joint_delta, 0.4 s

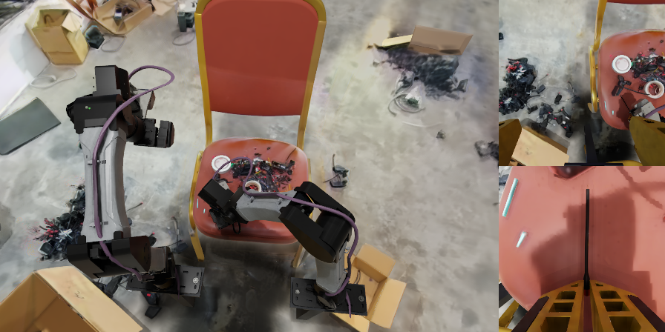R joints 60 107 58 -22 10 26, 212 88 13, 31 20 -93, 54 -84 0, 5. L joints 13 77 98 -83 5 11, 277 282 317, 48 3 -88, 3 -100 -1, 94. Camera -159 -8 932, 52 4 -85, 10 -99 2

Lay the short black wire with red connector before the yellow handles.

R487415455459500499495
